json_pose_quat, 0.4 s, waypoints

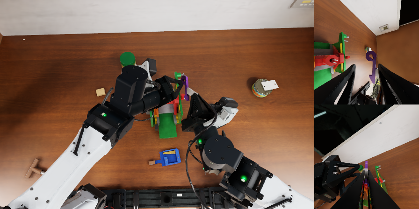R 275 -78 290, 98 14 -12, 6 -85 -52, 7. L 321 -23 267, 51 -72 -47, -2 -55 83, 47. Camera 67 31 785, 36 0 -93, -2 -100 -1
{"right": {"position": [0.275, -0.078, 0.290], "rotation": [0.225, -0.731, 0.153, -0.625], "gripper": 0.007}, "left": {"position": [0.321, -0.023, 0.267], "rotation": [0.458, 0.849, 0.113, 0.237], "gripper": 0.047}}

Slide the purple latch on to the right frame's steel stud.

{"right": {"position": [0.275, -0.080, 0.289], "rotation": [0.220, -0.731, 0.157, -0.627], "gripper": 0.000}, "left": {"position": [0.314, -0.013, 0.289], "rotation": [0.468, 0.843, 0.108, 0.242], "gripper": 0.048}}
